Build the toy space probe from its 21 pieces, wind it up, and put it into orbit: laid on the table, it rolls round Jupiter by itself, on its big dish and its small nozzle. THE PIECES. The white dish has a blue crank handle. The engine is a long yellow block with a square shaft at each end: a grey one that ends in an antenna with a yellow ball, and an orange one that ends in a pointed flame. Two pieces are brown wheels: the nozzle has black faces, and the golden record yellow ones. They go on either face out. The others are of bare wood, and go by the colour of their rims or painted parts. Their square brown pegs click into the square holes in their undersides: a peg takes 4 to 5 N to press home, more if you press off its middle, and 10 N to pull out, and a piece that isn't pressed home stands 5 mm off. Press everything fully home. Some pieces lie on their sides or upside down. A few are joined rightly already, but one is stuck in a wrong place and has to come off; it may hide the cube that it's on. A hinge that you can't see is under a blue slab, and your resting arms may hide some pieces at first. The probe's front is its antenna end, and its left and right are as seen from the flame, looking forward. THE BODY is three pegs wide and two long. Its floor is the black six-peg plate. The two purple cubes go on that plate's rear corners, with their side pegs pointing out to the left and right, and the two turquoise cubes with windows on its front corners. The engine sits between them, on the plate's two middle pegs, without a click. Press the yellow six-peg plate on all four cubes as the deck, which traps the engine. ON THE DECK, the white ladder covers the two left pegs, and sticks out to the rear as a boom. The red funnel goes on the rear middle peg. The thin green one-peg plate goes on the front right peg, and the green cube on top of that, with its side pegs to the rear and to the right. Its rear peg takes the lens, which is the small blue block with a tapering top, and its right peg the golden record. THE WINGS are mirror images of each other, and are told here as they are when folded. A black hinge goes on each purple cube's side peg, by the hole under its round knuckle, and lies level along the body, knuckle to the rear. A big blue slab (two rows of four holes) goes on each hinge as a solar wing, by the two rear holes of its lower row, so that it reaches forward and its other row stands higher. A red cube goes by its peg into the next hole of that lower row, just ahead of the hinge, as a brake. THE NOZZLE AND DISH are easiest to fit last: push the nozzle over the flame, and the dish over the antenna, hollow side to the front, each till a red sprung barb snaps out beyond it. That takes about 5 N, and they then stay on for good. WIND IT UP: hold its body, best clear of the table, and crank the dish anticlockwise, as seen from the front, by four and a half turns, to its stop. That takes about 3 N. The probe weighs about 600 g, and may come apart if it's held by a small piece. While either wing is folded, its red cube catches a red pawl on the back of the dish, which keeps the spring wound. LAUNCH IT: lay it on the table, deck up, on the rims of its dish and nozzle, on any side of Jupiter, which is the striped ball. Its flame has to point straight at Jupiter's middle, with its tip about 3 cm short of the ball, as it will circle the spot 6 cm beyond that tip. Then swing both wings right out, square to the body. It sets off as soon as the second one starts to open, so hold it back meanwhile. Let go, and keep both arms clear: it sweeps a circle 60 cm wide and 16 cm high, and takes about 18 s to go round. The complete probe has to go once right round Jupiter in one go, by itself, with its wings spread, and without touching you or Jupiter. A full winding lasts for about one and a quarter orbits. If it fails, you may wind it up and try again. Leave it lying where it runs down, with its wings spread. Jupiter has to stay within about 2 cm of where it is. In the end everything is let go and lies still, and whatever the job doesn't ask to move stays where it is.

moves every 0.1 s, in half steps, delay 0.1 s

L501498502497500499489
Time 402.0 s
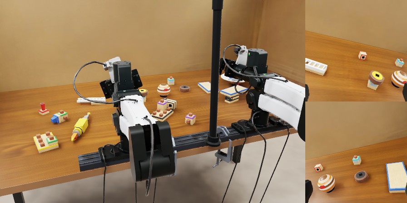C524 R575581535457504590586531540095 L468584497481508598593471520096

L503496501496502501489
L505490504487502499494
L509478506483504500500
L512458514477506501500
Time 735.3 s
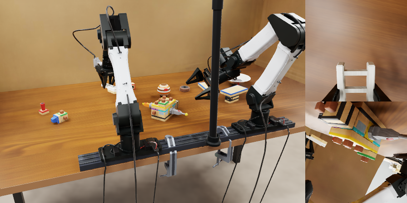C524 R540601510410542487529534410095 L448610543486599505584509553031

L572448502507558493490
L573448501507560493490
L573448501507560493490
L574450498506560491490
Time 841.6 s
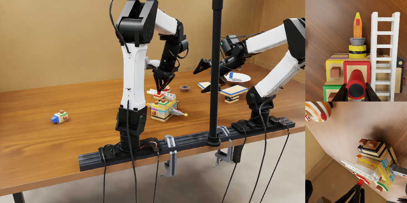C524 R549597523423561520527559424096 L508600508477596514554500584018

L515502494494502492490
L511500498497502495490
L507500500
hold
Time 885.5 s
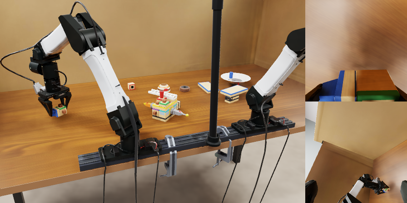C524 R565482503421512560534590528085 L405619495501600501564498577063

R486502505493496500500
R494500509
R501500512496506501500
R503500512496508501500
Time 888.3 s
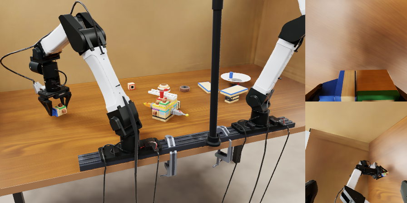C524 R547489510416528546539591516085 L405619495501600501564498577063

R455526519483500492500
R445536518482498491500
R436540517480496492500
R455528512486498493500
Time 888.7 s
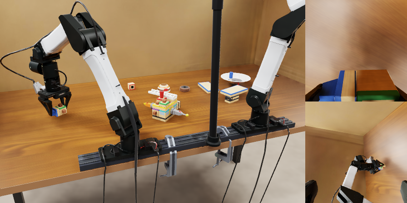C524 R537495514417538541544589508085 L405619495501600501564498577063

R452534511484498491500
R445538508484498491500
R435546508480496489500
R453536505484498491500
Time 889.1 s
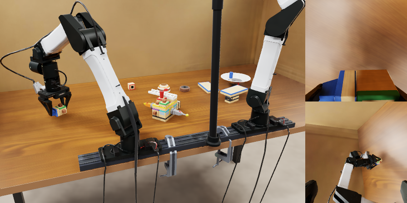C524 R528501516418545535549587502085 L405619495501600501564498577063

R451540507484500491500
R450542500484498491500
R440554500482498488500
R449548503485500488500
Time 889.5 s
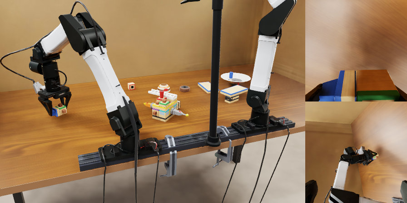C524 R520508516420553529554584496085 L405619495501600501564498577063

R448554502484500487500
R448556499482500488500
R440566497480498485500
R454556500484500487500
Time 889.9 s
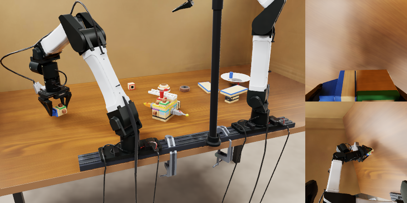C524 R512516517423560524559580490085 L405619495501600501564498577063

R452560497484500487500
R454560490484500487500
R446572488482498484500
R454562493485500486500
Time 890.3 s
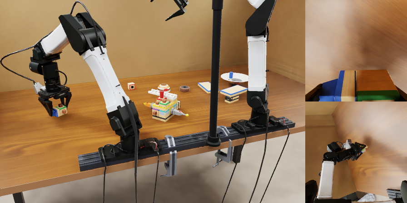C524 R505524516428567518565575485085 L405619495501600501564498577063

R454566493484500484500
R454568485483500485500
R450578483482500484500
R461564485484500487500
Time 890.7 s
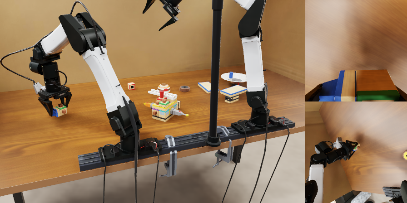C524 R499534515433573513571568480085 L405619495502600501564498577063

R463566484484500487500
R460570481483500485500
R454586475480498482500
R462572480484500484500
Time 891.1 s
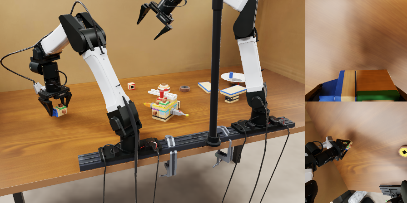C524 R493543514439579508575561476085 L405619495502600501564498577063

R465574478484500484500
R469574475484500484500
R464588471482500481500
R470574477484500484500
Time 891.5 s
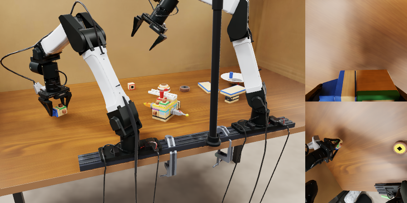C524 R489552511444583503579554472085 L405619495502600501564498577063

R473578475484502484500
R476578472485502481500
R473590468483502478500
R479576473486502483500
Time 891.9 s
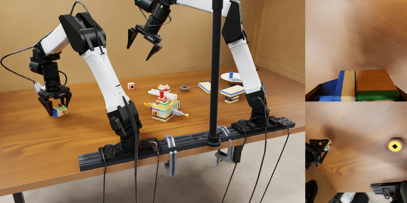C524 R486562509451587498583546469085 L405619495502600501564498577063

R485578471485502481500
R486576469485504481500
R482592464484504477500
R487582470487502480500
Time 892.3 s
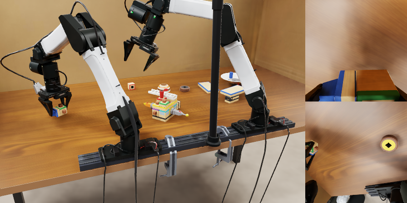C524 R483575505460591492587535465085 L405619495502600501564498577063

R491582470487502480500
R493582468487504480500
R493594461485504478500
R495580467487504480500
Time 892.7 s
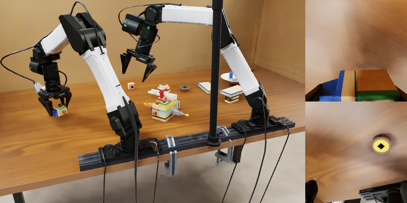C524 R482584502467594488589526463085 L405619495502600501564498577063

R499580467488504479500
R502576467489504481500
R504578466488504479500
R505572468489504481500
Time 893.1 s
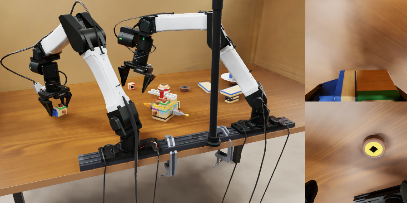C524 R481596497477596483591515461085 L405619495502600501564498577063

R505564472490504482500
R505554475493504486500
R504548478494502487500
R504546478494502487500
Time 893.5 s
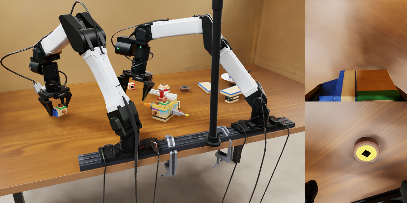C524 R482603495483596480591508459085 L405619495502600501564498577063

R505542479495502489500
R506542481495502489500
R506540481495502489500
R506540481495502489500
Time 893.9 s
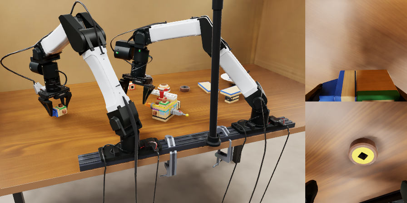C524 R482606493485597479591505458085 L405619495502600501564498577063

R505538482495502489500
R504532485496502491500
R503528486496502493500
R504522488497500495500
